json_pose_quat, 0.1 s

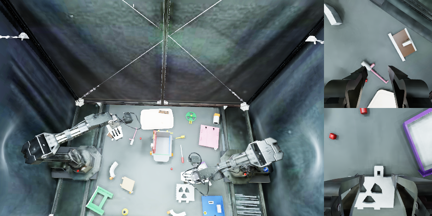R -90 -170 54, 0 12 -99, -2 -99 -12, 46. L 147 269 171, 0 -1 -100, 86 51 -1, 33. Camera -212 12 1254, 44 -1 -90, 2 -100 2
{"right": {"position": [-0.090, -0.170, 0.054], "rotation": [0.062, -0.998, 0.012, 0.000], "gripper": 0.046}, "left": {"position": [0.147, 0.269, 0.171], "rotation": [0.000, 0.493, 0.870, -0.004], "gripper": 0.033}}

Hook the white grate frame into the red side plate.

{"right": {"position": [-0.096, -0.169, 0.053], "rotation": [0.048, -0.999, 0.016, -0.001]}, "left": {"position": [0.146, 0.268, 0.171], "rotation": [-0.001, 0.499, 0.866, 0.002], "gripper": 0.034}}
